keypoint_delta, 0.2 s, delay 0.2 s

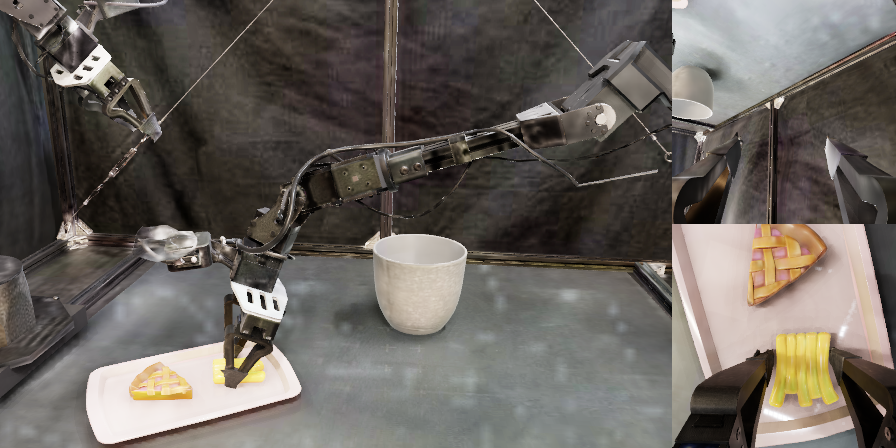R -124 374 610, -40 92 -7, -16 0 99, 43. L -252 121 778, 55 72 42, -60 0 80, 63. Camera 392, 0 31 95, 100 0 0

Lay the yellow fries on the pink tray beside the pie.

R499498499503499478497500518 L500500500511500485489500515
